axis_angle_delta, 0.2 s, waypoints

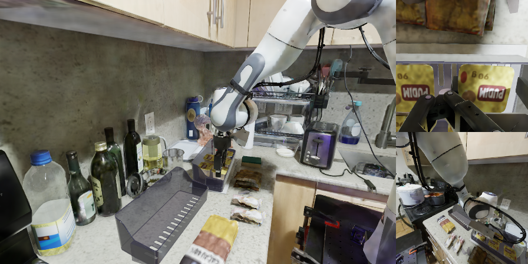R 546 -129 60, 0 1 -100, -26 97 1, 72. Camera 200 578 487, 52 -80 -31, -84 -55 1

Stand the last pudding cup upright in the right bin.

position: -0.1 0.0 1.4; rotation: -0.91 0.05 -0.40 0.2
